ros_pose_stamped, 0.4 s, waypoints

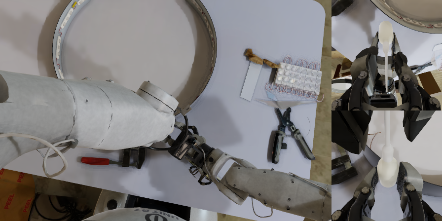R 312 11 101, 44 85 -29, 90 -43 10, 32. L 308 21 176, 6 -11 -99, 93 -35 10, 25. Camera 220 3 897, 18 3 -98, 19 -98 0
right_pose: {position: {x: 0.3121, y: 0.0109, z: 0.1012}, orientation: {x: -0.661, y: -0.454, z: -0.526, w: 0.282}}
right_gripper: {position: 0.0316}
left_pose: {position: {x: 0.3082, y: 0.0206, z: 0.1758}, orientation: {x: 0.823, y: 0.565, z: -0.006, w: 0.066}}
left_gripper: {position: 0.0251}

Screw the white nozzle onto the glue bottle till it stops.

right_pose: {position: {x: 0.3123, y: 0.0071, z: 0.0949}, orientation: {x: -0.668, y: -0.456, z: -0.519, w: 0.277}}
right_gripper: {position: 0.0000}
left_pose: {position: {x: 0.3063, y: 0.0304, z: 0.2158}, orientation: {x: 0.801, y: 0.596, z: -0.008, w: 0.065}}
left_gripper: {position: 0.0649}
